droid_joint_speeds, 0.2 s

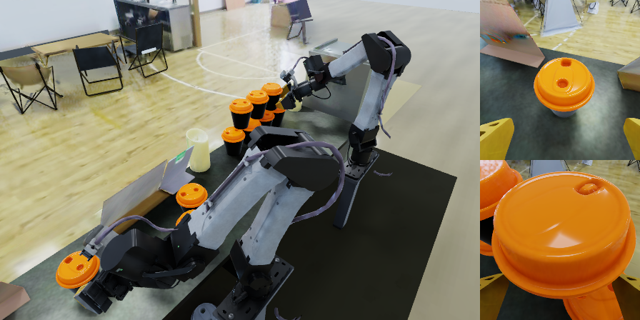R joints -23 86 44 -4 -46 -33, 377 -339 137, 73 48 -49, 52 -85 -5, 93. L joints 60 68 21 13 35 20, 238 528 120, 84 30 -45, 34 -94 1, 93. Camera -196 606 663, 51 -61 -61, -77 -64 0

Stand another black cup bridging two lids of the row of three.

[-0.13, -0.18, 0.09, -0.39, -0.09, -0.14, 0.00, 0.00, 0.00, 0.00, 0.00, 0.00, 0.00, 0.00]
